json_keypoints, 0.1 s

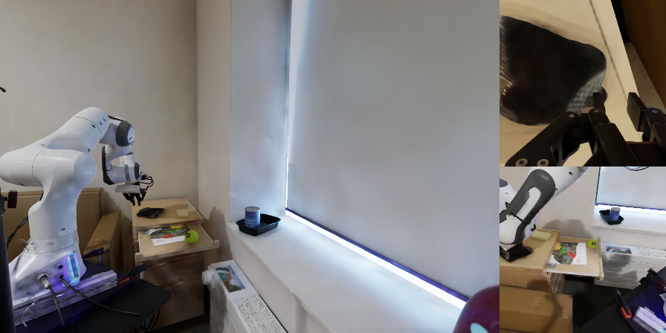R 649 471 78, 29 18 -94, -50 87 2, 31. Camera -364 -844 524, 88 46 -13, 46 -89 2
{"arm": {"points": [614.1, 448.7, 190.9, 661.7, 448.4, 77.8, 636.4, 492.9, 78.6]}}

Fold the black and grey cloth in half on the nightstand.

{"arm": {"points": [626.2, 454.8, 186.1, 677.8, 454.8, 74.8, 651.4, 499.0, 74.5]}}
